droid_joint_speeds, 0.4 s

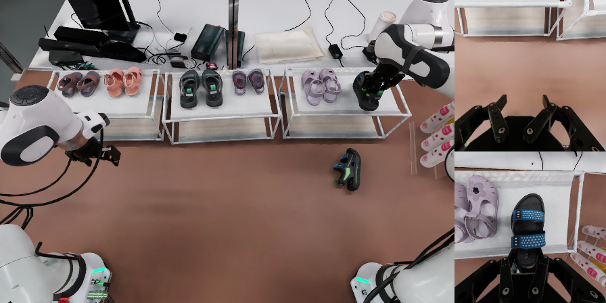R joints 4 23 -5 -87 0 107 -1, 661 -534 267, -3 -5 -100, 3 -100 5, 58. L joints -49 -40 32 -155 22 117 -35, 335 438 253, 0 0 -100, 4 -100 0, 83. Camera 6 6 1012, 46 2 -89, 3 -100 0

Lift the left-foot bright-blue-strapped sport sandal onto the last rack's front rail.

[0.00, -0.01, 0.00, -0.02, 0.02, 0.01, -0.01, 0.78, 0.00, 0.00, 0.00, 0.00, 0.00, 0.00, 0.00, 0.02]
